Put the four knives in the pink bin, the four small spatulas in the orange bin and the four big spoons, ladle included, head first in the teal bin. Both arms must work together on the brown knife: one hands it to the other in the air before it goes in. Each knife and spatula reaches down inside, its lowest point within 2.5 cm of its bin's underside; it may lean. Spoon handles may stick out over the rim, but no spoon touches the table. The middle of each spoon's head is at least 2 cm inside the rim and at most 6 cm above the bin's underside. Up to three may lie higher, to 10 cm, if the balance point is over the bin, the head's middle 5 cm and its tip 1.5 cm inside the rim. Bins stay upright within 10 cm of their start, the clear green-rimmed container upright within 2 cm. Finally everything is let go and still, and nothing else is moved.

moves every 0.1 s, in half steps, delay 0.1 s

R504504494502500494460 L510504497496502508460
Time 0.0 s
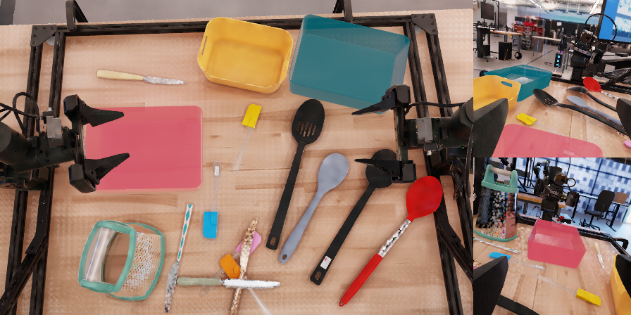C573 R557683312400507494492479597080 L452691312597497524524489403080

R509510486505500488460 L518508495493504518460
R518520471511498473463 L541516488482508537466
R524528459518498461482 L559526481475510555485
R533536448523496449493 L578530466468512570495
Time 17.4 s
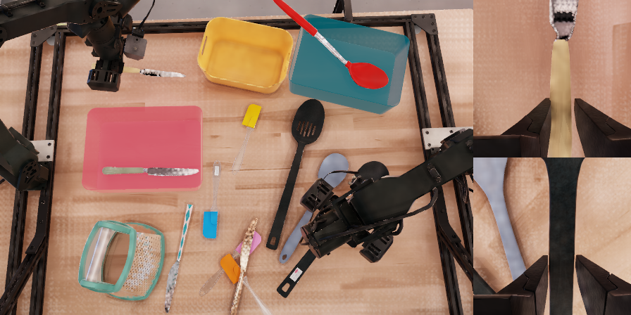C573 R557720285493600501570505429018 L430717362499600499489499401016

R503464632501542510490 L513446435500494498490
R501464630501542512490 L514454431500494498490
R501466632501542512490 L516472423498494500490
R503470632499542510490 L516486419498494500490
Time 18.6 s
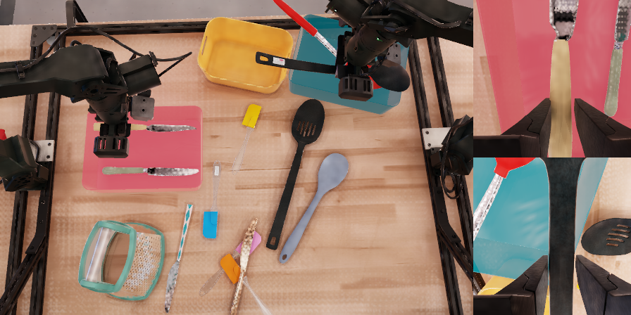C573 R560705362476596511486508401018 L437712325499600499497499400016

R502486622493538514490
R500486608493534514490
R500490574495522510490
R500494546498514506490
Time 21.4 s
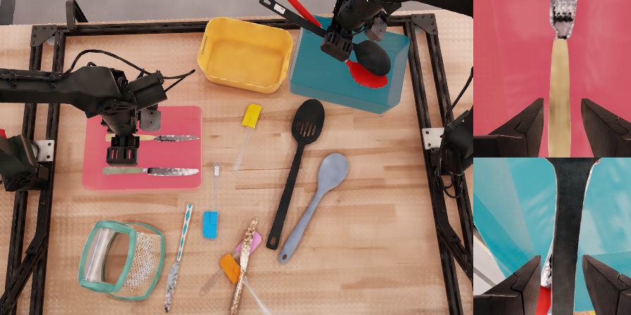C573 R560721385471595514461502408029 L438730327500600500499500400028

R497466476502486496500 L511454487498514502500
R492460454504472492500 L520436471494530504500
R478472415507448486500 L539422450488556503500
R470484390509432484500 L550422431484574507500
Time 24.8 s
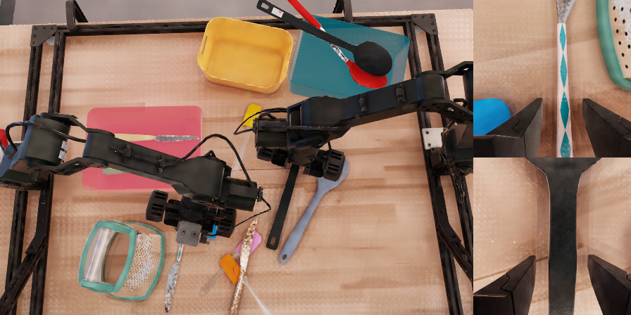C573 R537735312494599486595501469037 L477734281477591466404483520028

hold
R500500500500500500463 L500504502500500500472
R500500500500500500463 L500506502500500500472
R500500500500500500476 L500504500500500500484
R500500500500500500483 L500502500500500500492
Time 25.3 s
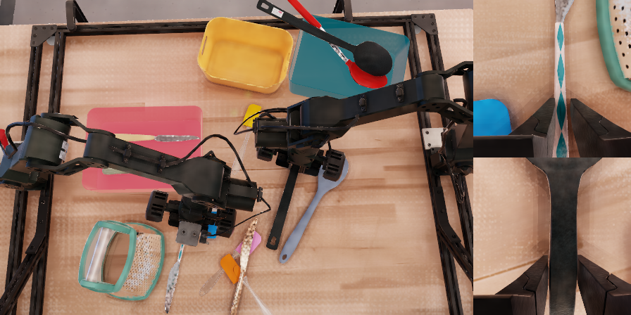C573 R538735312495599486595501469018 L476735281477591466404483520010

R498498500500500500483 L500502500500500500492
R500500500500500500483 L500502500500502500492
R498488498 L500488500
R496478498 L500474500
R492450494 L502448500
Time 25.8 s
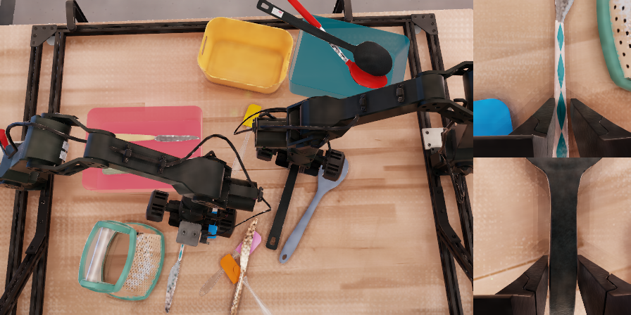C573 R537733312494599486595501469018 L477733281476591466404483520010

R488428491 L500426500
R488418505502510502490 L494406508502490500492
R493418520504520502490 L485398515506482500492
R503438550506544502490 L472396531512460499492
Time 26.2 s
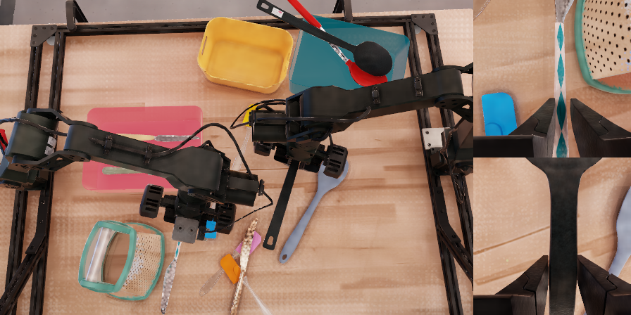C573 R535719313493599487593502463018 L475716282478591466403482515010

R512458575506562504490 L462398544516444497492
R521476597506578506490 L449414555516426497492
R524484609505586510490 L445428561514420495492
R526486614503590512490 L443460565510416495492
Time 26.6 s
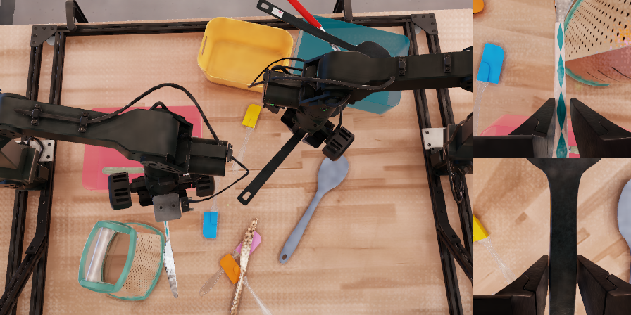C573 R540712330485599498563507423018 L463698292494596471407484467010

R526486616503588514490 L445482565506414494492
R526486614501588518490 L443512563502414492492
R526488614499588520490 L443526565499414490492
R526486614495588522490 L443548565495414490492
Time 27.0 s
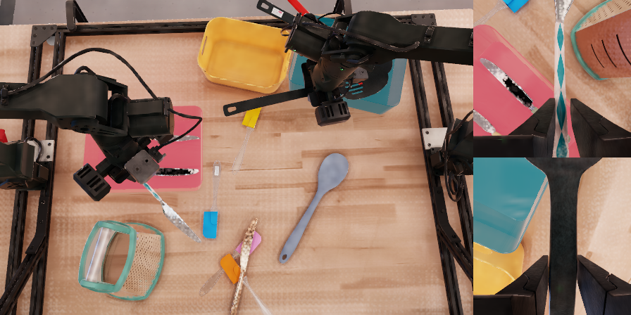C573 R546710350477597511505513401018 L448698302514596477441490420010

R526486614495586524490 L445558565491414489492
R525486601495576526490 L451562558487424487492
R521488589493566524490 L455560552487434487492
R513492561495544518490 L470542534491456489492
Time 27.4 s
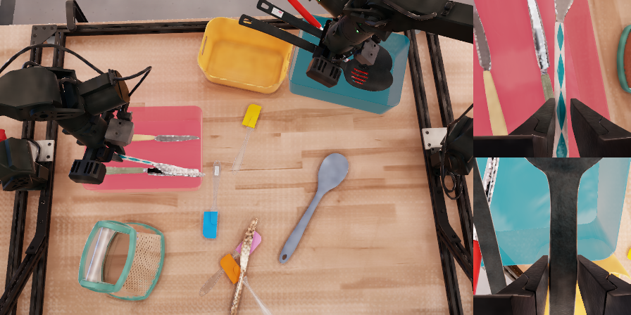C573 R551708369471593523451506413018 L437711310532593483490486402010

R508494538497530512490 L481526521492472494492
R503498514498512506490 L493508510496488496492
R502498506 L498502504
hold
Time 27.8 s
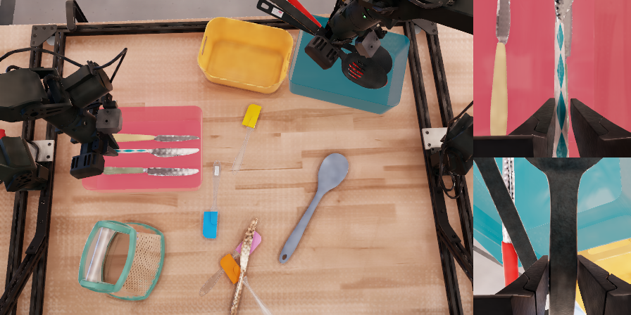C573 R552708374469592525440502420018 L434714312536592485502483401010

hold
hold
R498506500 L502508500
R498516498 L502518500
R500534498500502498490 L500540498
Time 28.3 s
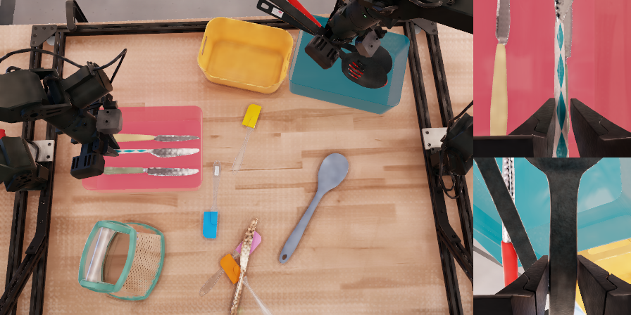C573 R551709374469592525440502420018 L434716312537592485502483401010

R500546498 L500554498
R500550500500502500490 L500560498
R498546500 L502558500
R500536500 L502544500
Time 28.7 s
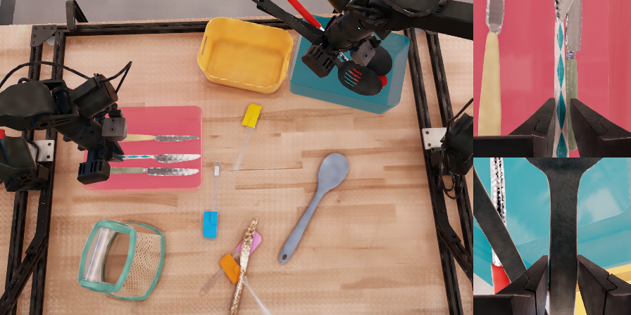C573 R551718373469592525440502420018 L434727312537592485502483401010

R500526500 L500530500
R500514500 L500516500
R500510500 L500510500
R500504500 L500504500
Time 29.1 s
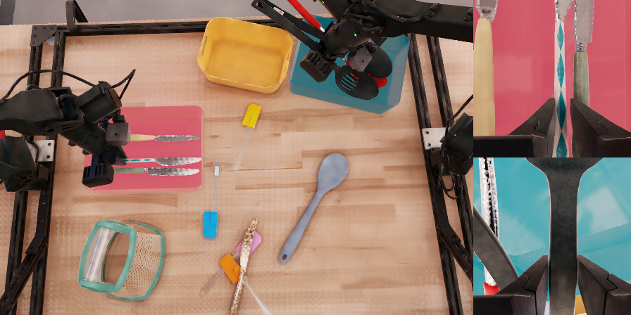C573 R551722373469592526440502420018 L434731312537592485502483401010

hold
hold
hold
R500500500500502500514 L500500500500500500516
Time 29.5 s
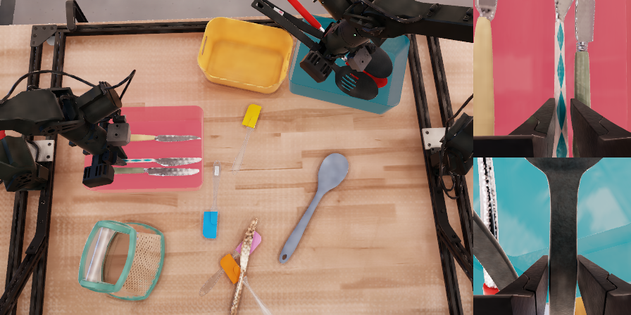C573 R551722373469592526440502420018 L434732312537592485502483401010

R500502500500502500513 L500500500500500500516
R502490498500500500511 L498492500500500500513
R504478496 L496482502
R505456486500498498500 L492458504
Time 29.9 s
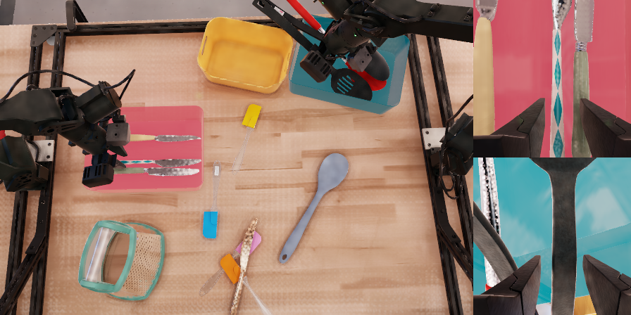C573 R552720373470592525439502421029 L434730312537592485502483401024

R503442476500494498500 L488438503
R491448445500480494500 L488414503
R480462421501468490500 L484402503
R468486390499456488500 L486404505
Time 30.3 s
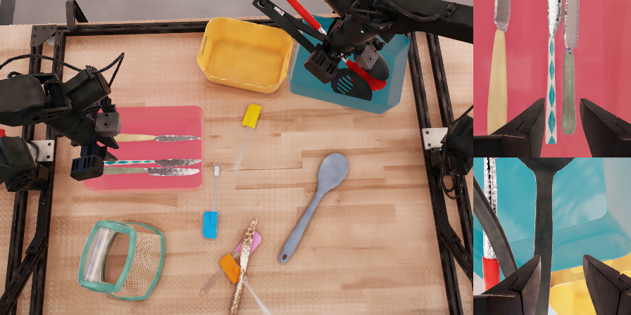C573 R550710363470593521450504413029 L432714313537592485502483401024

R458502376499450488500 L486414503
R455510367499444488500 L490442503
R455512367499444488500 L494462502
R455510367497444490500 L498484500
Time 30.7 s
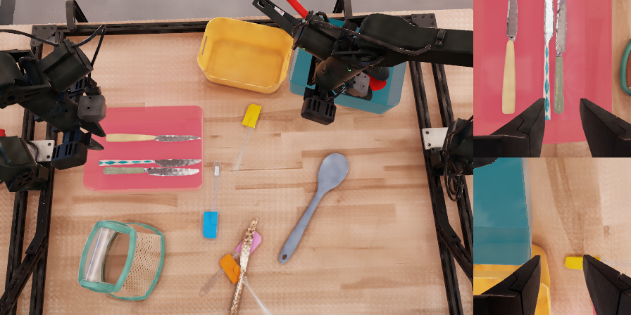C573 R542711339473596510486506401029 L430701314537592485502483401024

R453510369496444494500 L500494500
R453510369496442496500
R455510367496442496500
R453508367494444498500
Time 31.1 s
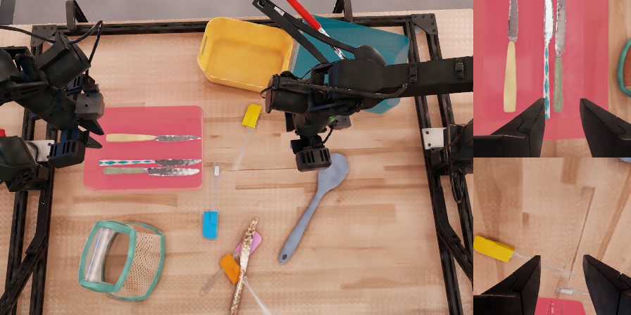C573 R532713314476597496526503404029 L430701314537592485502483401024

R453508367494444500500
R453508367494444504500
R453508365494442506500
R453508367492442506500
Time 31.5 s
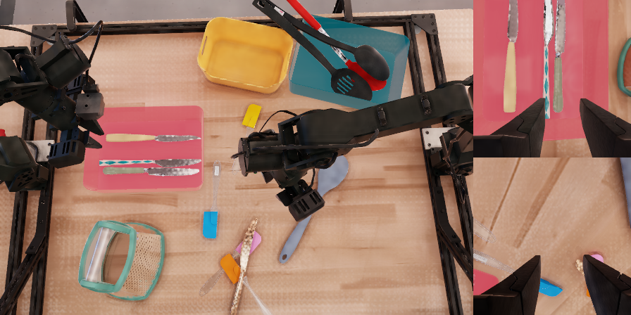C573 R522715289479596483562499421029 L430701314537592485502483401024

R453508367492442508500
R455506367491444510500
R455506367491444512500
R458506380491450512500
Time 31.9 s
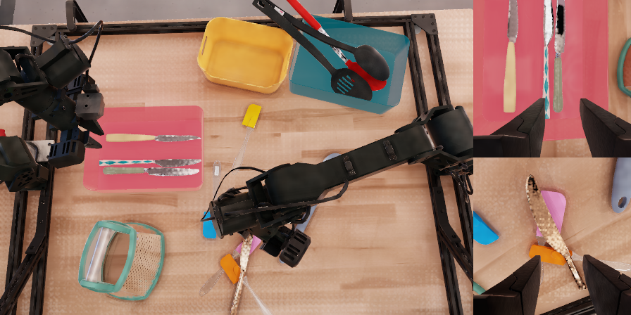C573 R512718263483594469587499452029 L430701314537592485502483401024

R464506394491456510500
R474504429496470508500
R484502453498482506500
R493500482498492502500
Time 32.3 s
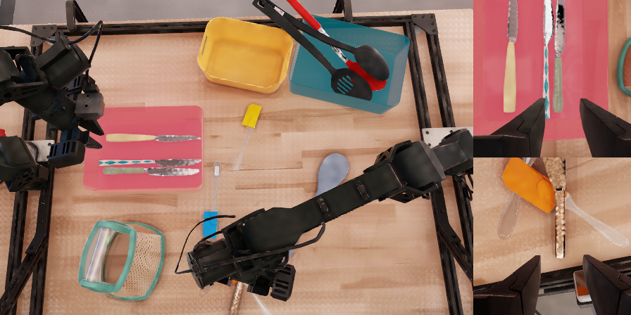C573 R505719247487591461596503473029 L430701314537592485502483401024

R498500494
hold
hold
hold
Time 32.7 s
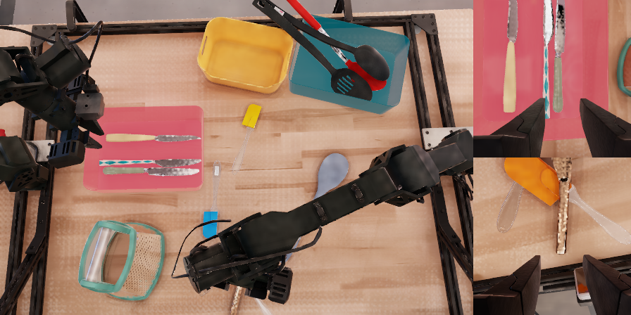C573 R505719247487591461597502474029 L430701314537592485502483402024

hold
R498510492
R497518488
R497540476
R496556470502498500500
R498562466
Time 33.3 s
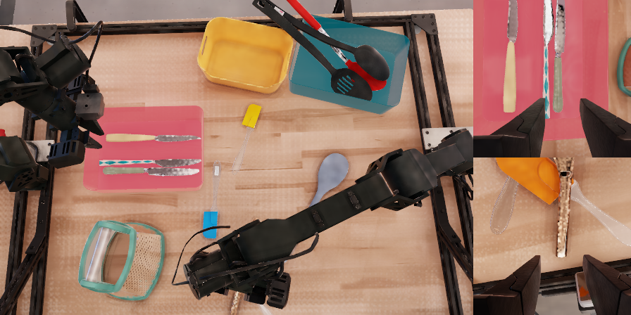C573 R504726242487591460597502475029 L430701314537592485502483402024

R496558470502496498500
R495544480
R497532488
R498516494
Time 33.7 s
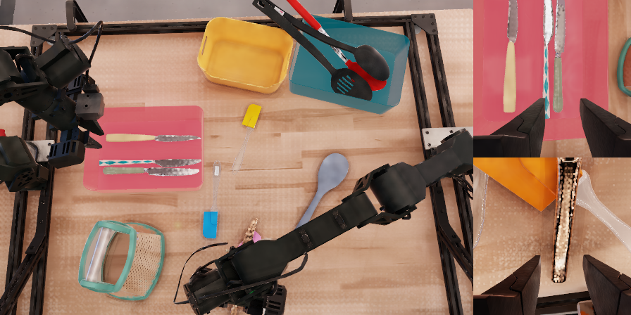C573 R504736238489592461597502477029 L430701314537592485502483402024

R498510494500500498500
R498506498
hold
hold
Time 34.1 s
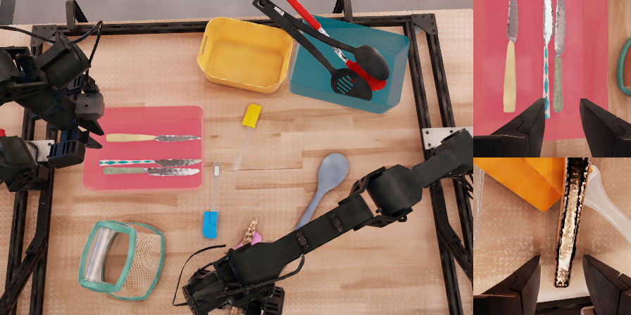C573 R503737237489592461597501477029 L430701314537592485502483402024

hold
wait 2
R500500500502500500470
R500500500502500500470
R500500500500500500482
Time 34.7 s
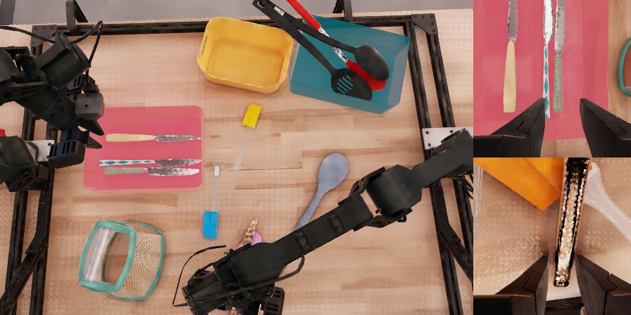C573 R503737237490592461597501477013 L430701314537592485502483402024

R500500502500500500488
R502502502500500500488
R502500500500500500488
hold
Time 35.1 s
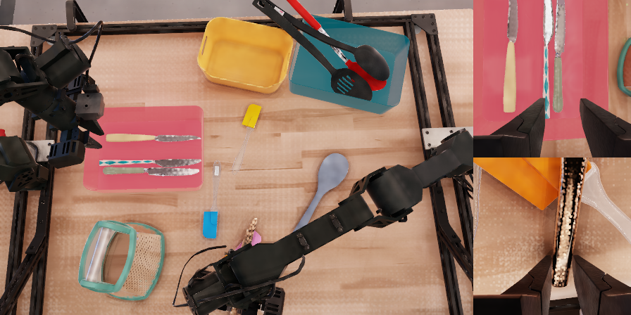C573 R503737237489592461597501477013 L430701314537592485502483402024

R498492508 L500500500500500500516
R493482512498502504490 L500500500500500500516
R486462531499494516490 L508498498500500496511
R482444547501486526490 L516496497503500488500
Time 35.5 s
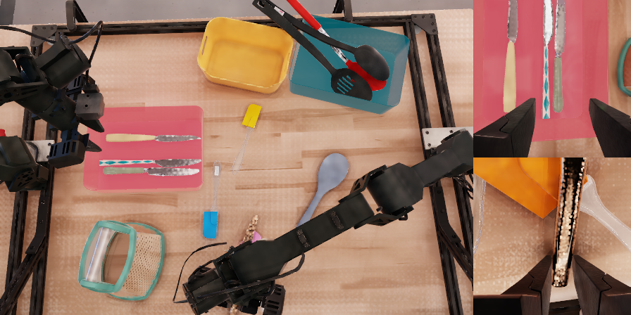C573 R503735240488591461597503477013 L430701314538591485502483401040

R480436573512468545490 L536490492505498474500
R483440591521454557490 L553486489506496464500
R487448603535442566490 L567480487507494452500
R490452608544436568490 L575480486507494446500
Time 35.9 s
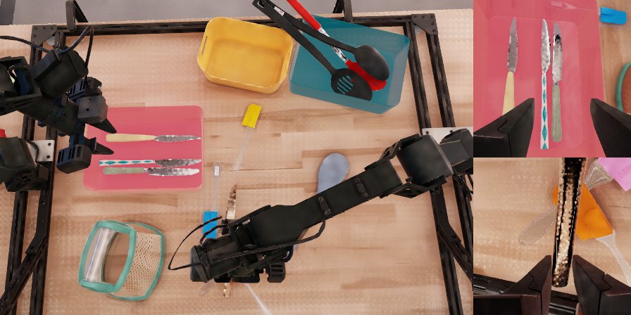C573 R498723258467588465592538509013 L440700312558581490501488401040

R492454610555436567490 L579476484509494444500
R492456612559438565490 L577476484509494444500
R490454612565442561490 L577476484509494444500
R492454612569444560490 L577476484509494444500
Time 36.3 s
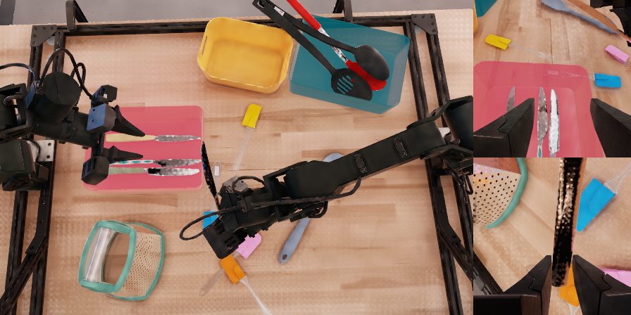C573 R494713279443579478553556563013 L458699309585553497501494400040

R492452610575448558490 L575474484509494442500
R492452610577452556490 L575474484507494442500
R495456598574460548490 L567478487507496450500
R495460588568468542490 L559478487506496454500
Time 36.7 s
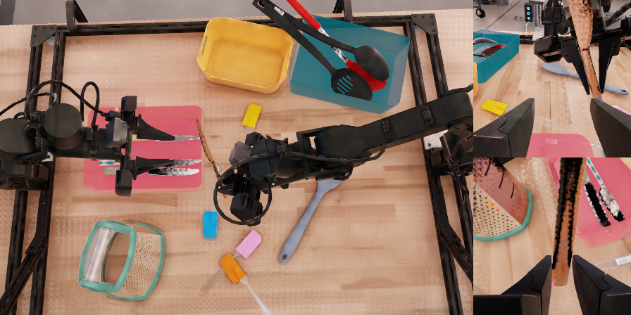C573 R492702299422562491508524597013 L475695306598518503503499400040

R497470560547480528490 L540486492504496468500
R498478538531488518490 L524492495503498480500
R501488514514496509490 L510498499502500492500
R502492504
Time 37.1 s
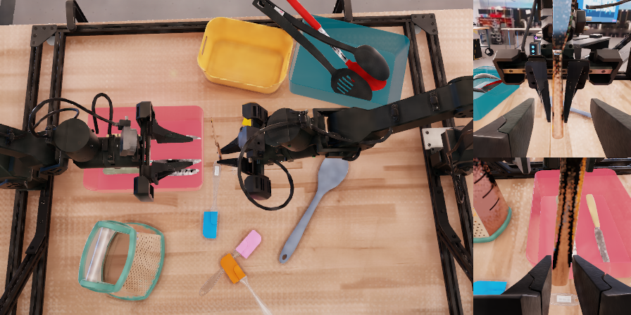C573 R492698307415553496495501600013 L482693305600501505505501400040

R500494500
R500494500
R500492500
R500494500
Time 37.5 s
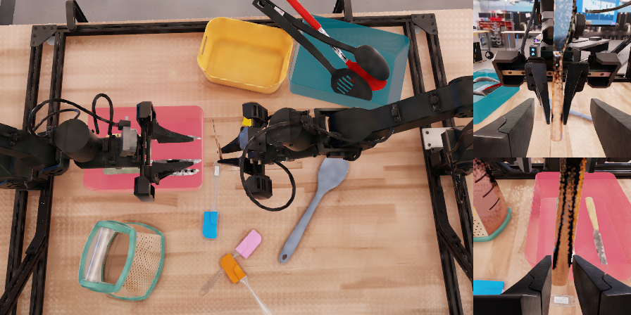C573 R492698306415553495495501600013 L482694305600501505505502400040

hold
hold
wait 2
L510498503
L518494503
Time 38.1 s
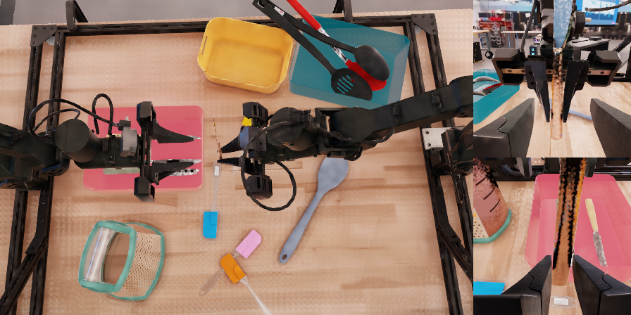C573 R492697306415552495495501600013 L483694305600502505505502400040

L534488502
L544488502
L546488504
L542490504
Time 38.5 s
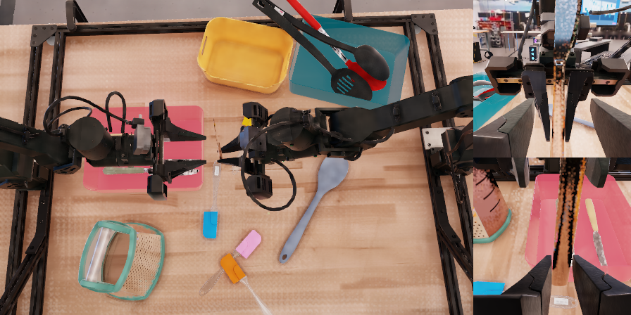C573 R492697306415552495495501600013 L491692306600502505505502400040

L534496502
L526498501
L516498501
L510498499
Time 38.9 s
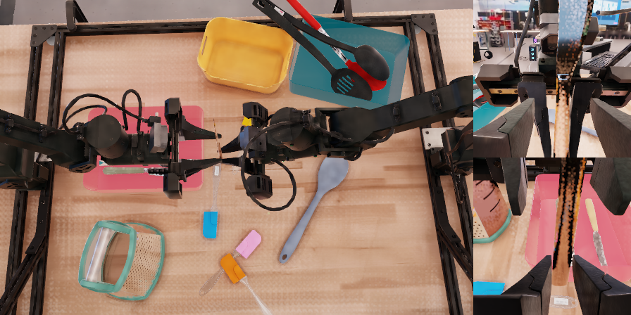C573 R492697306415552495495501600013 L496691306600502505505502400040

hold
hold
hold
hold
